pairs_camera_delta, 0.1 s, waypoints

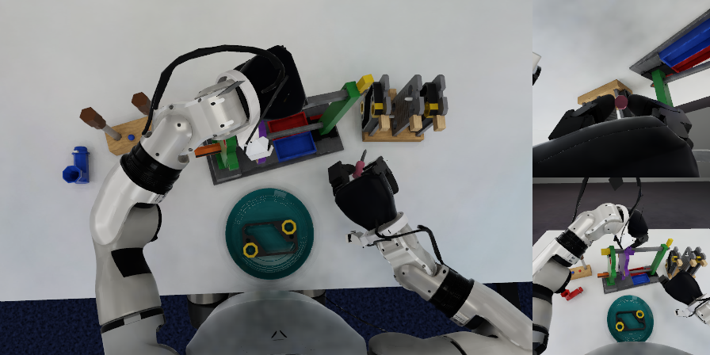R 170 -11 611, 21 -51 84, -86 -51 -10, 14, tips -11 72 123, -11 94 121, -48 41 56. L -4 -112 508, -20 -9 98, 96 -21 18, 28, tips 9 58 124, 10 95 131, 47 35 55. Camera 692, 1 -20 -98

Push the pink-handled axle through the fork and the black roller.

R: position x=-22 y=-12 z=-43 rotation rx=+3.4 ry=-19.4 rz=+3.9 grip=-14 thumb thumb_x=+0 thumb_y=+0 thumb_z=+0 index index_x=+0 index_y=+0 index_z=+0 | L: position x=+1 y=+1 z=+0 rotation rx=-0.4 ry=-0.2 rz=+0.0 grip=-25 thumb thumb_x=+0 thumb_y=+0 thumb_z=+0 index index_x=+0 index_y=+1 index_z=+0
